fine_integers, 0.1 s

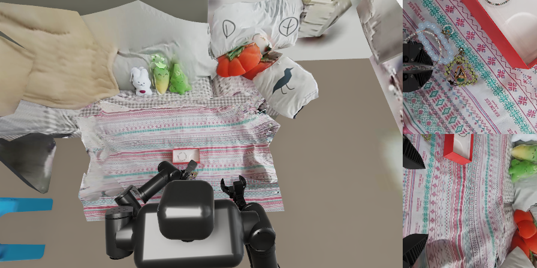R 277 -230 165, 83 12 -54, 14 -99 -1, 94. L 284 40 27, 9 -8 -99, -62 -79 1, 5. Camera 17 -37 1486, 38 -2 -92, -5 -100 0
27677,-22965,16478,-26927,-1827,-14621,9440,28394,3980,2658,29219,-10069,1790,545

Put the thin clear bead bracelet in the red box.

27677,-22965,16478,-26927,-1827,-14621,9440,28338,4202,2549,29302,-10108,1735,0
